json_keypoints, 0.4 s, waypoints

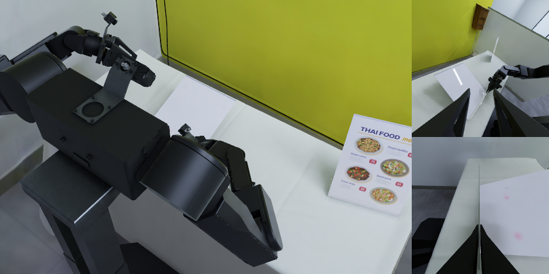R 311 87 72, -5 84 -54, 100 5 -1, 2. L 353 282 327, 46 -82 -33, -73 -56 38, 44. Camera -344 -506 1153, 53 39 -75, 60 -80 0
{"right": {"points": [317.3, -13.7, 136.5, 300.3, 86.8, 72.2, 322.7, 87.9, 71.9]}, "left": {"points": [297.4, 380.2, 367.4, 329.4, 263.6, 339.3, 375.8, 299.5, 315.1]}}

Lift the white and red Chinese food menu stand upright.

{"right": {"points": [347.8, -54.4, 140.7, 331.9, 49.2, 81.3, 349.7, 54.3, 89.0]}, "left": {"points": [297.4, 380.0, 367.4, 329.2, 263.2, 339.4, 376.3, 299.6, 314.9]}}
